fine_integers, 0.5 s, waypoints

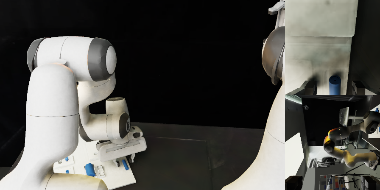R 401 -310 615, -40 91 -11, 4 -10 -99, 78. L 426 137 19, -23 -11 -97, 39 -92 1, 46. Camera -387 31 880, 84 3 -54, 4 -100 0
40132,-31031,61520,-16498,-3465,3151,7800,42650,13710,1865,29937,6094,-3843,4571

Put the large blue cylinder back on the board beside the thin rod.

40141,-31031,61528,-16502,-3463,3148,7800,39706,20048,9090,30524,6067,-1814,4592
